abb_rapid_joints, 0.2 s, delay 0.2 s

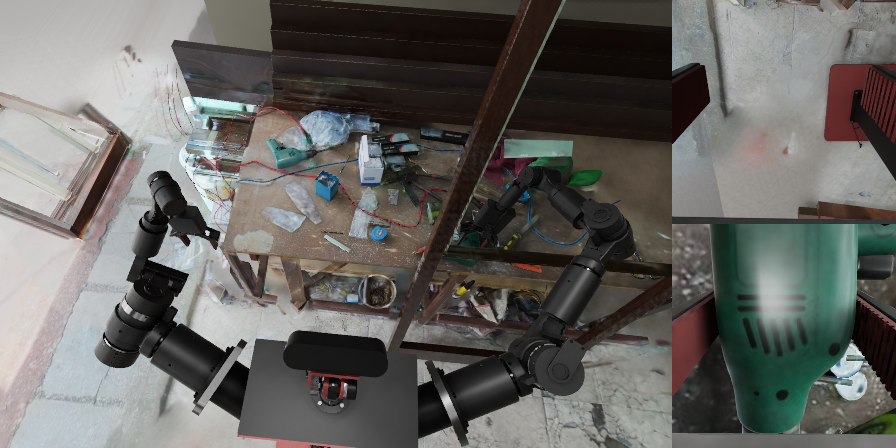R joints -159 -32 135 -63 145 77 -157, 508 -455 28, -22 20 -96, 24 96 14, 72. L joints 51 71 -96 -113 -49 143 -49, 368 470 132, -1 0 -100, -2 -100 0, 85. Camera -127 1 1255, 48 3 -87, 9 -100 2
T_ROB_R: MoveAbsJ [-159.1,-32.3,134.8,-63.0,144.8,76.8,-157.1], vmax, fine, tool0;
T_ROB_R: g_MoveTo 72.2;
T_ROB_L: MoveAbsJ [50.5,71.3,-96.4,-113.4,-49.2,143.1,-48.5], vmax, fine, tool0;
T_ROB_L: g_MoveTo 85.2;

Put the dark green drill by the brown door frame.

T_ROB_R: MoveAbsJ [-159.4,-32.6,134.8,-62.6,145.2,77.2,-157.3], vmax, fine, tool0;
T_ROB_R: g_MoveTo 85.6;
